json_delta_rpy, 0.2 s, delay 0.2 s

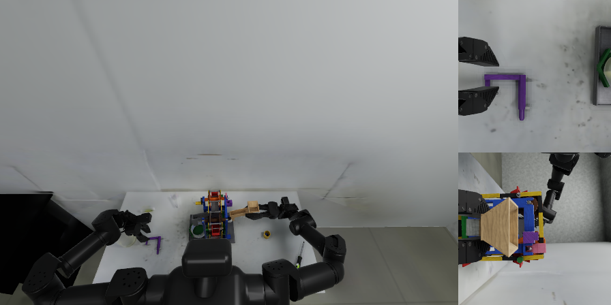R 386 -191 202, -5 100 -1, 100 5 -4, 30. L 318 382 60, 2 -20 -98, -100 -9 -1, 35. Camera -91 -56 1232, 67 -3 -74, -2 -100 2

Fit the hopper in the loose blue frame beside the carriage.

{"right": {"position": {"x": -1.8, "y": 16.2, "z": -0.1}, "rotation": {"roll": 0.1, "pitch": 0.0, "yaw": 0.2}, "grip": 0.00}, "left": {"position": {"x": -0.4, "y": -1.9, "z": -8.7}, "rotation": {"roll": 0.2, "pitch": -0.3, "yaw": 0.0}, "grip": 0.20}}
